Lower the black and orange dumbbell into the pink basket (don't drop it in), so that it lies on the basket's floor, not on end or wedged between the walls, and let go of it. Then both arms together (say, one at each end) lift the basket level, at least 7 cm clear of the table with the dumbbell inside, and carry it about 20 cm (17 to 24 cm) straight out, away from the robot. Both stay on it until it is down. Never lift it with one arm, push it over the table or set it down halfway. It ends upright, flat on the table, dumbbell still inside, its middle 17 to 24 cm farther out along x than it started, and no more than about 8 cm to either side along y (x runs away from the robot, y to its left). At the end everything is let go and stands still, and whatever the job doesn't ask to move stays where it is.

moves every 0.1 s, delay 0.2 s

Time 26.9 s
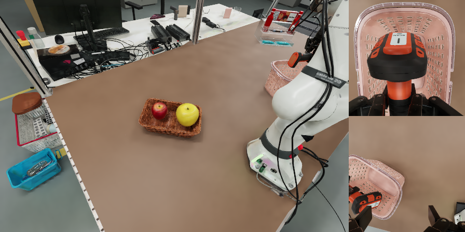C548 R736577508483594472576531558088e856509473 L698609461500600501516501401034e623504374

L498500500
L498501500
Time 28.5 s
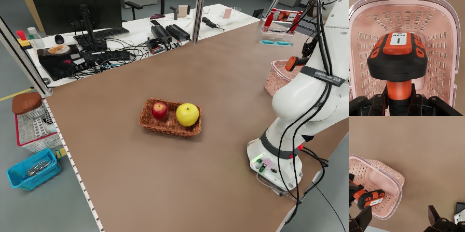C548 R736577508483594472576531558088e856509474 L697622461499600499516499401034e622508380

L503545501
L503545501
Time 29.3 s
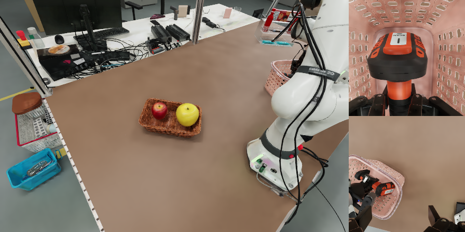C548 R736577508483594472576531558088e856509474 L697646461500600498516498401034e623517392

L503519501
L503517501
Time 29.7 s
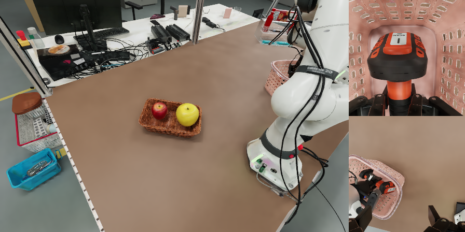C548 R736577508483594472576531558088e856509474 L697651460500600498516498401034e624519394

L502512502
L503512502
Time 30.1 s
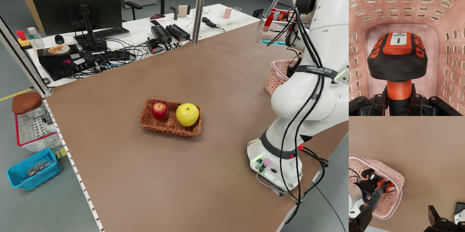C548 R736577508483594472576531558088e856509474 L697655460500600498516499401034e624521395

L503506502
L503503503
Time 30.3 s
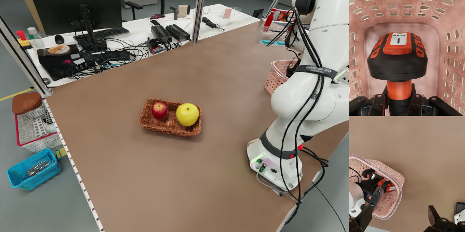C548 R736577508483594472576531558088e856509474 L697656460500600498516498401034e624521396

L503502503
L502502502
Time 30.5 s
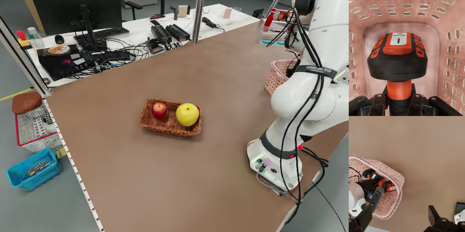C548 R736577508483594472576531558088e856509474 L697656460500600499516499401034e625522396

hold
hold
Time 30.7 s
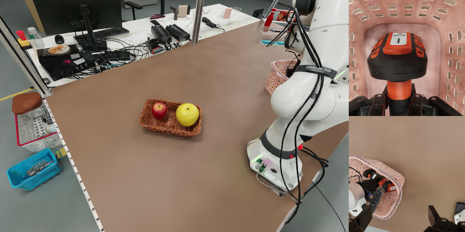C548 R736577508483594472576531558088e856509474 L698657461500600500516500401034e625522396

L499499501500499501526
L499498501500499500526
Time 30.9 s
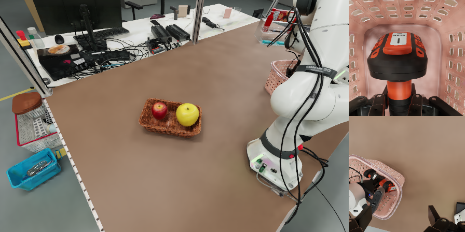C548 R736577508483594472576531558088e856509474 L698657461500600500516500401034e626522396

L499498500500500500526
L499498499500500500519
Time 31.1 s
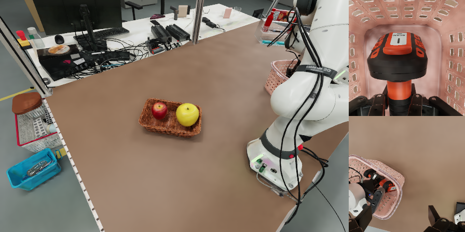C548 R736577508483594472576531558088e856509474 L698657461500600500516500401041e626522396

L498484497499500501510
L497470496
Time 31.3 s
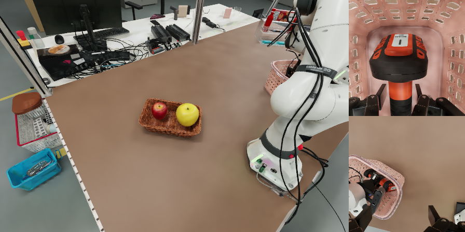C548 R736577508483594472576531558088e856509474 L698656462501600501517501401058e626522396

L497467495
L494459492498495501500
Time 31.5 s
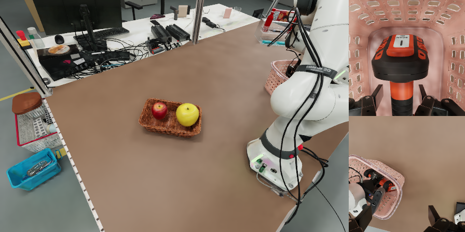C548 R736577508483594472576531558088e856509474 L699654463501600502517502401060e626521395

L491454489497491501500
L489451488496487501500
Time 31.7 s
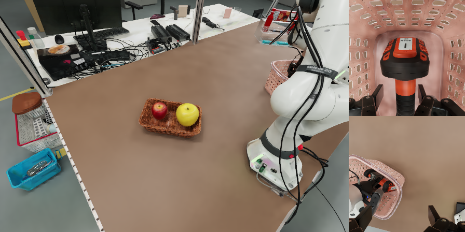C548 R736577508483594472576531558088e856509474 L700649464501600503518503402060e626518393

L488462487496489501500
L487466486496485501500
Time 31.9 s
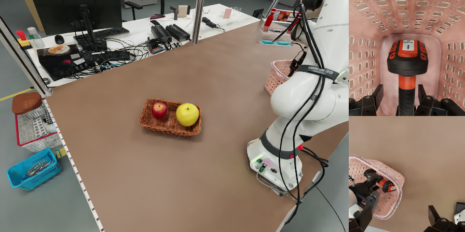C548 R736577508483594472576531558088e856509474 L700640464501600503525503403060e625515389

L487470485496480501500
L486471484495475500500
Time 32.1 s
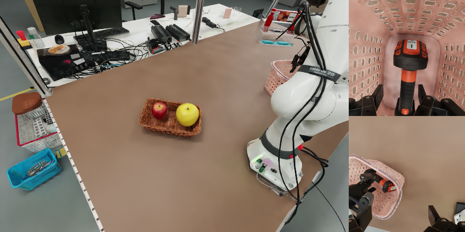C548 R736577508483594472576531558088e856509474 L699635464501600504530503405060e625513386

L486470484495473500500
R500510490501504498500 L483470484496473501500
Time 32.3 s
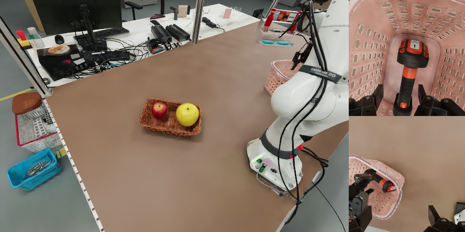C548 R736577508483594472576531558088e856509474 L698630464501600503544503410060e625510383

R499521479503508497500 L481472484496473501500
R499531469505511495494 L478476483496473501500
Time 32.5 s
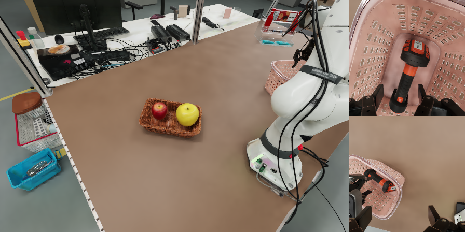C548 R736577508484595472577530557088e856510473 L697625464501600503557502418060e625508380

R497537463506513495494 L474480482496472500500
R496539462507514497493 L470486481496472500500
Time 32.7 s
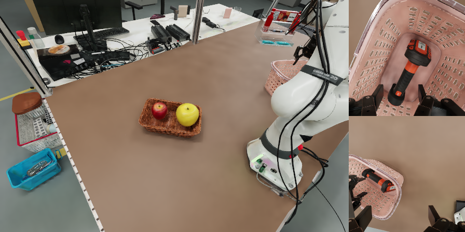C548 R737580505487596474579526556087e856510472 L696622464501600503565502424060e624507378

R496539464506515498500 L467490481496472501500
R496538465506516498495 L465495480496472501500
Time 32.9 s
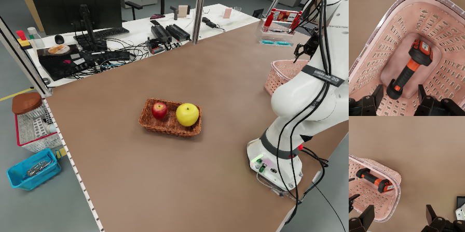C548 R736585499489597478582521553082e856511470 L694618463501600503575501434060e624505375

R496538467506516498500 L464497480496472501500
R496538467506516498495 L462500479496472501500
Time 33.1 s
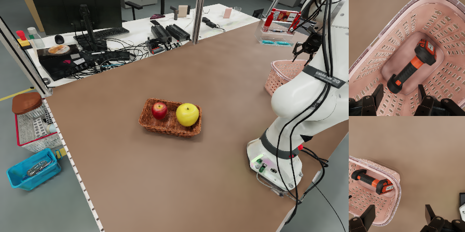C548 R736590493491598482586517548079e857512469 L690617463501600503584501445060e623504372

R495538467506516498500 L460502479497472500500
R495538467506516498494 L458504479497472500500
